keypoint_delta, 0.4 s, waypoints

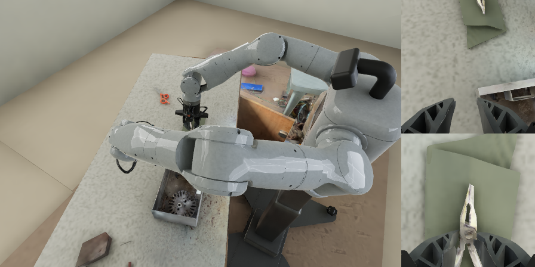R -41 818 699, -3 99 -15, -99 0 15, 21. L -158 713 470, 15 90 40, 94 0 -35, 23. Camera 853, 0 78 63, 100 0 0

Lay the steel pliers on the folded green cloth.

R500491500512501499488501503 L500500500504500499496500502
